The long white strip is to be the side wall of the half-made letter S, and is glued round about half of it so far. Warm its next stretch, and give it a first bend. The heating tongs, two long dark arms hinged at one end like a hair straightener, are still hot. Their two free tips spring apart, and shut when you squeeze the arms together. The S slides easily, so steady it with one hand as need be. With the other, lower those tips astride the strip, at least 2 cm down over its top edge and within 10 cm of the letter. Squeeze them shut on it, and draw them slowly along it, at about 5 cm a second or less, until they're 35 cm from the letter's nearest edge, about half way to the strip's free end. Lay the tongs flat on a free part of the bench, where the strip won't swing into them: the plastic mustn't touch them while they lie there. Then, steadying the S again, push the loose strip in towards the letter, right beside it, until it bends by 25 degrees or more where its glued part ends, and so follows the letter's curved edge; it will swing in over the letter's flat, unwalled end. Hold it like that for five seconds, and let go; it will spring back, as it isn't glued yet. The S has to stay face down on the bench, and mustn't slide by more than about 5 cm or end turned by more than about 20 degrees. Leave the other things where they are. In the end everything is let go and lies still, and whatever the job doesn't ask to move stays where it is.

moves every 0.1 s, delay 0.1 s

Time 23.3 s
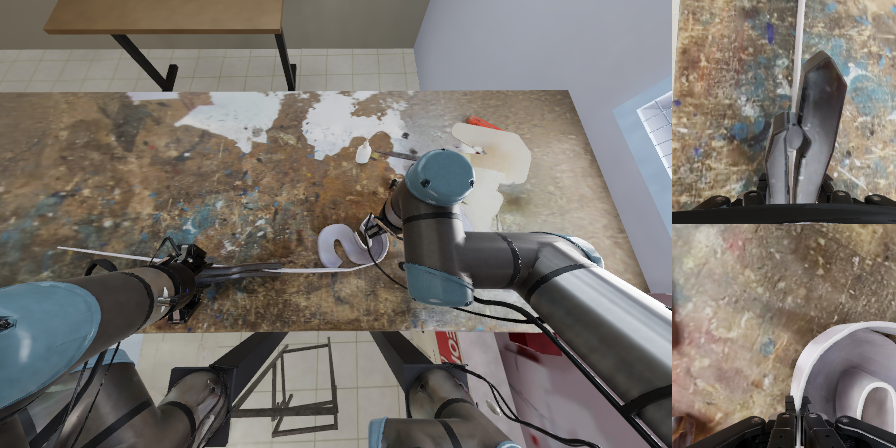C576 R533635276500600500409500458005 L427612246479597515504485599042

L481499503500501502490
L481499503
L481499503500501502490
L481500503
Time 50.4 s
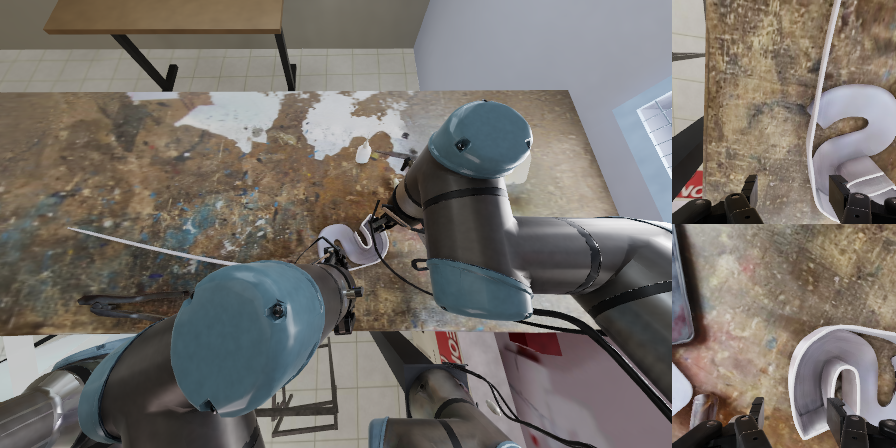C576 R533617276500600500409500458062 L507608241526597503487500599069

R500487500500500500521 L500498500500500500512
R500493500500500500521 L500499499500500500507
R500496501500500500508
R500498501
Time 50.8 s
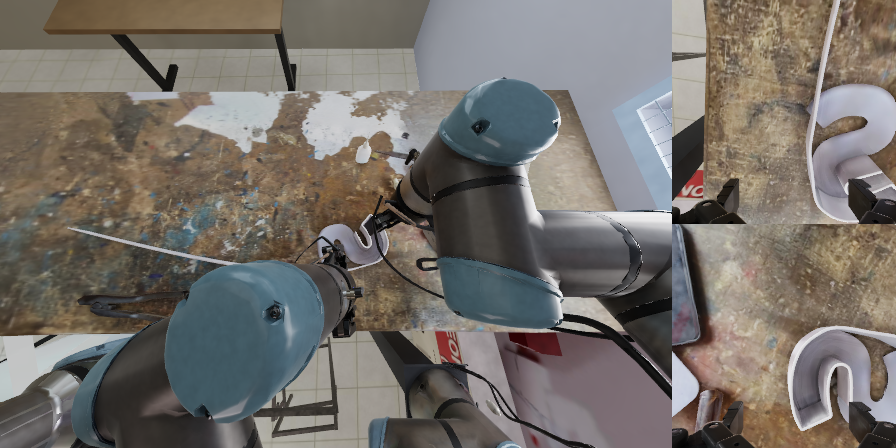C576 R533613276500600500409500458088 L507608241526597503487500599088

hold
hold
hold
hold
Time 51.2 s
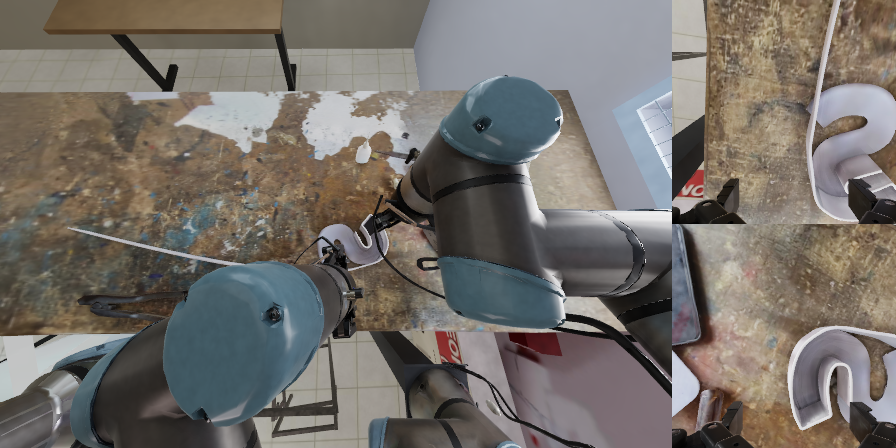C576 R533613276500600500409500458088 L508607241526596503487500599088

hold
hold
hold
hold
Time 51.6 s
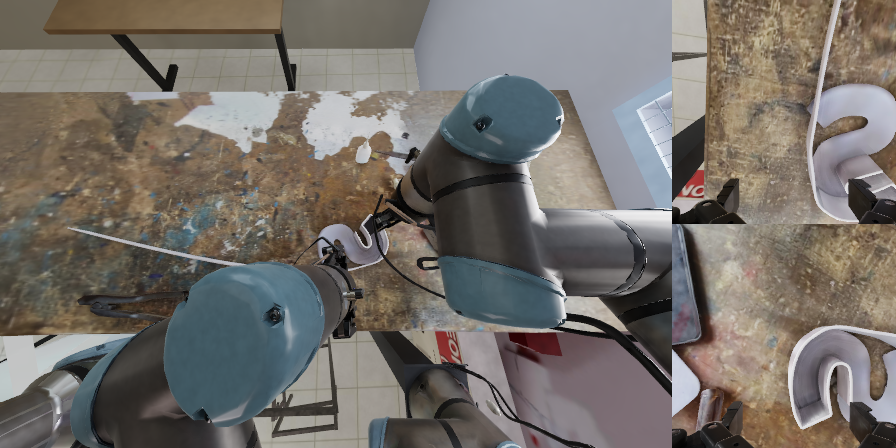C576 R533613276500600500409500458088 L507607241526597503487500599088

hold
hold
hold
hold
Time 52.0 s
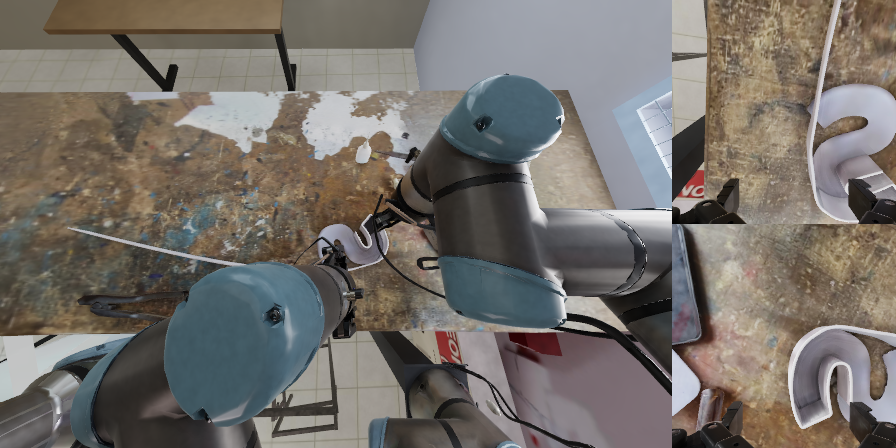C576 R533613276500600500409500458088 L507608241526597503487500599088

done
